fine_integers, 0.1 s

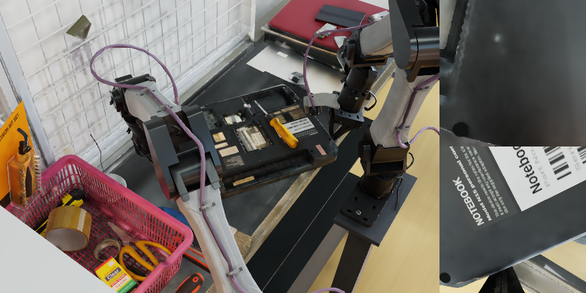R 147 -334 28, 12 22 -97, 49 -86 -14, 0. L 426 -44 14, -10 -25 -96, -97 25 4, 0. Camera -117 488 875, 40 -55 -73, -81 -58 -1
14678,-33411,2763,-28470,-7387,-2536,0,42614,-4408,1447,17825,-22876,1977,0

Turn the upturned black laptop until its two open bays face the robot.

14378,-32785,2847,-28285,-7389,-2914,0,42915,-5564,1986,17835,-22830,2532,0
